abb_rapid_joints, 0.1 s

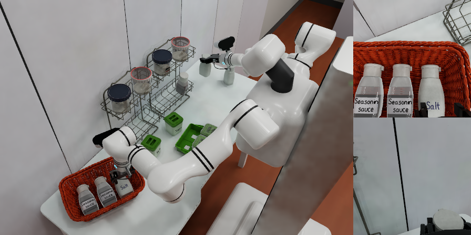R joints 5 95 -115 -94 -21 44 75, 481 -398 164, 84 -27 -47, -31 -95 -1, 42. L joints -20 -70 107 81 -70 -71 11, 369 370 120, 24 -10 -97, -41 -91 0, 51. Camera -144 757 1102, 39 -56 -73, -82 -58 1
T_ROB_R: MoveAbsJ [4.6,94.6,-115.4,-93.6,-21.1,44.2,74.6], vmax, fine, tool0;
T_ROB_R: g_MoveTo 41.7;
T_ROB_L: MoveAbsJ [-19.9,-70.1,106.8,81.0,-70.5,-71.1,11.3], vmax, fine, tool0;
T_ROB_L: g_MoveTo 51.0;

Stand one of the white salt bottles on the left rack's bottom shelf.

T_ROB_R: MoveAbsJ [4.7,87.7,-112.5,-105.5,-10.1,50.7,67.5], vmax, fine, tool0;
T_ROB_R: g_MoveTo 0.0;
T_ROB_L: g_MoveTo 51.6;
